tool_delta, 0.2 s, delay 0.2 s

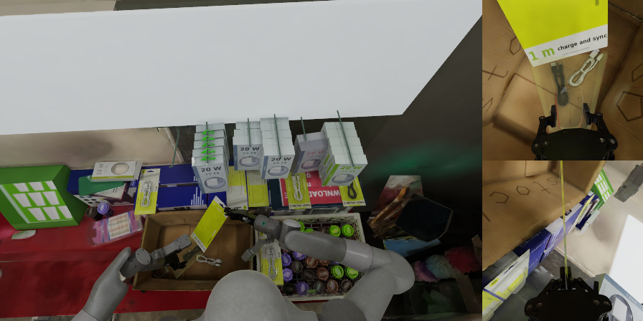R -70 948 316, -81 38 44, -55 -76 -36, 2. L -268 1128 178, 37 90 22, 52 0 -85, 45. Camera 1237, -2 87 49, 100 2 0

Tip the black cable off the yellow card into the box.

R500500500500500500498 L500505501501500494493
